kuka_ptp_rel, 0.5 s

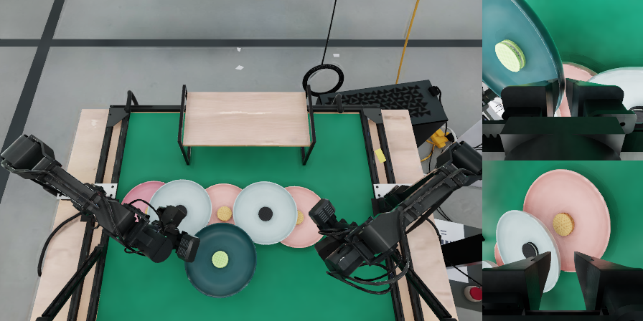R joints 38 84 60 -63 32 -8, -82 -212 128, 39 36 -85, -59 -60 -53, 25. L joints -32 80 45 -22 -21 -94, -128 149 108, 2 -63 -78, 39 72 -57, 6. Camera -281 8 1018, 41 0 -91, 0 -100 0

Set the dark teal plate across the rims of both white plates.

R: GRIP(25.3)
L: PTP_REL {A1 13.47, A2 -4.82, A3 -2.65, A4 -8.06, A5 -5.93, A6 -13.06}
L: GRIP(0.0)
